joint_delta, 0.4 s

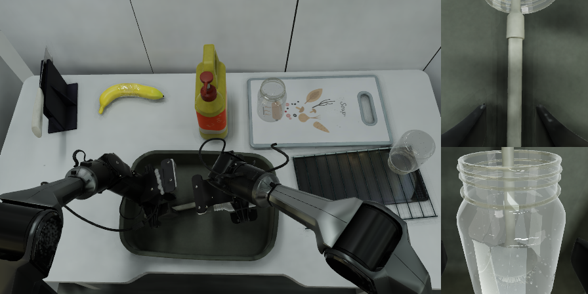R joints 54 123 -89 -16 60 -42, 296 3 58, 20 -11 -97, 96 22 18, 98. L joints -8 104 -45 -44 40 102, 269 166 32, 0 -44 -90, -97 -22 11, 38. Camera -5 0 869, 46 6 -89, 3 -100 -5

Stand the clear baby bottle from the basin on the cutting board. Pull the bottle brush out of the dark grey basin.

R494525508489470510461 L483537506456464541462
